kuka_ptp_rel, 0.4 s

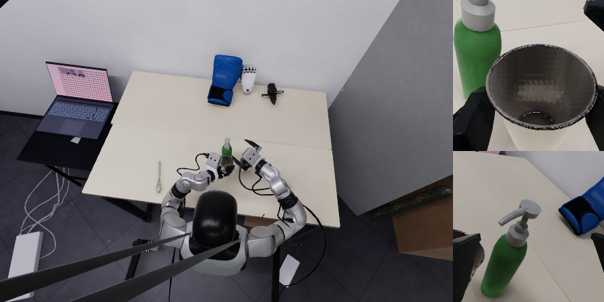R joints -49 -53 15 -24 45 42 20, 357 -50 234, 65 73 -22, 75 -56 36, 80. L joints -45 24 -13 -29 -101 59 61, 317 -2 164, 72 -54 -43, -46 -84 28, 58. Camera -96 -24 1053, 47 3 -88, 11 -99 2

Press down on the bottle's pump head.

R: PTP_REL {A1 -13.96, A2 3.49, A3 4.14, A4 14.43, A5 5.07, A6 9.37, A7 6.72}
R: GRIP(81.8)
L: PTP_REL {A1 -3.49, A2 -4.34, A3 -6.60, A4 0.66, A5 5.26, A6 -1.28, A7 9.52}
L: GRIP(17.2)
